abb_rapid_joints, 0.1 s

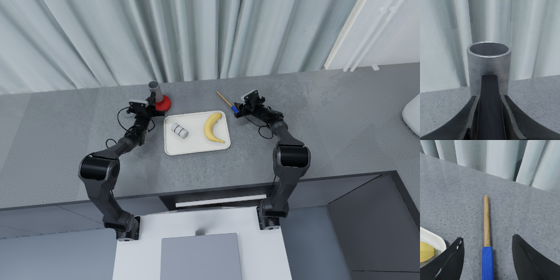R joints -8 100 -62 -83 -34 63, 483 -227 97, 79 46 -41, 51 -86 2, 42. L joints -13 103 -55 -1 -36 0, 507 181 122, 97 -20 -13, -21 -98 0, 18. Camera -178 -44 917, 50 -3 -87, -7 -100 -1
T_ROB_R: MoveAbsJ [-7.6,100.1,-61.9,-83.0,-34.2,63.1], vmax, fine, tool0;
T_ROB_R: g_MoveTo 42.5;
T_ROB_L: MoveAbsJ [-12.8,102.7,-55.1,-0.8,-35.8,-0.2], vmax, fine, tool0;
T_ROB_L: g_MoveTo 17.9;

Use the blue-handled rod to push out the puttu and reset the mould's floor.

T_ROB_R: MoveAbsJ [-7.5,100.1,-62.0,-83.2,-33.8,63.8], vmax, fine, tool0;
T_ROB_R: g_MoveTo 43.7;
T_ROB_L: MoveAbsJ [-12.5,104.1,-54.8,-0.4,-36.2,-0.8], vmax, fine, tool0;
T_ROB_L: g_MoveTo 0.0;
